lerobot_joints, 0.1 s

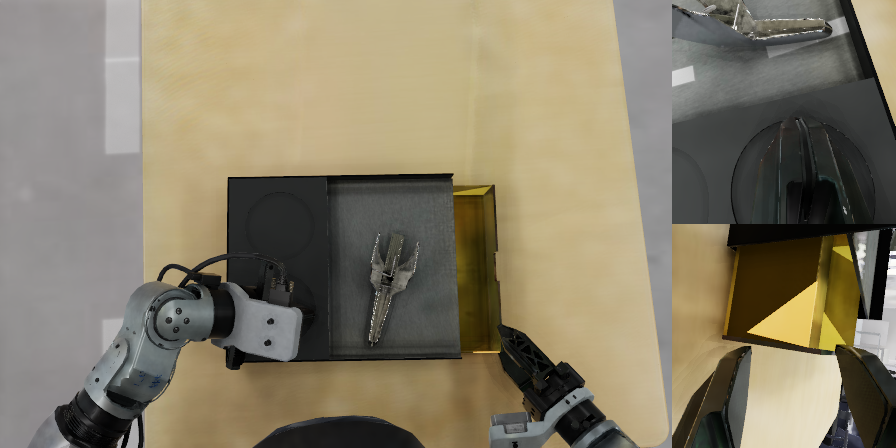R joints 11 -81 56 -22 -35 13 -42, 146 -190 39, 77 46 -44, 45 10 89, 45. L joints -30 52 -26 -29 -6 22 -68, 197 34 87, -5 -74 -67, -94 26 -22, 0. Camera 149 5 859, 19 -2 -98, -10 -99 0
{"right_j1.pos": 10.8, "right_j2.pos": -80.7, "right_j3.pos": 55.8, "right_j4.pos": -22.2, "right_j5.pos": -34.9, "right_j6.pos": 13.1, "right_j7.pos": -41.8, "right_grip.pos": 56, "left_j1.pos": -29.5, "left_j2.pos": 52.2, "left_j3.pos": -25.7, "left_j4.pos": -29.4, "left_j5.pos": -6.3, "left_j6.pos": 21.8, "left_j7.pos": -68.3, "left_grip.pos": 0}

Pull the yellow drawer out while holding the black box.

{"right_j1.pos": 11.0, "right_j2.pos": -82.3, "right_j3.pos": 55.5, "right_j4.pos": -17.8, "right_j5.pos": -32.3, "right_j6.pos": 8.5, "right_j7.pos": -44.4, "right_grip.pos": 55, "left_j1.pos": -29.1, "left_j2.pos": 52.7, "left_j3.pos": -25.9, "left_j4.pos": -28.7, "left_j5.pos": -6.5, "left_j6.pos": 22.6, "left_j7.pos": -68.9, "left_grip.pos": 0}
